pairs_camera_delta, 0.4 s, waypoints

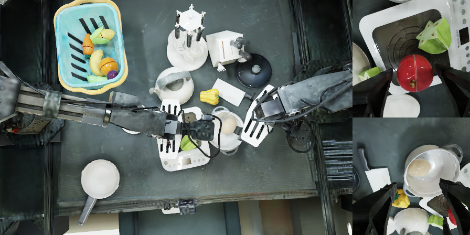R 187 11 623, -5 21 98, -51 84 -20, 63. L -7 40 670, 17 13 98, -5 99 -12, 62. Camera 733, 0 -12 -99

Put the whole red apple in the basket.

R: position x=+0 y=-3 z=-2 rotation rx=+0.1 ry=-0.1 rz=+0.4 grip=+1 | L: position x=-2 y=+0 z=+1 rotation rx=+0.1 ry=-0.6 rz=-0.3 grip=+1
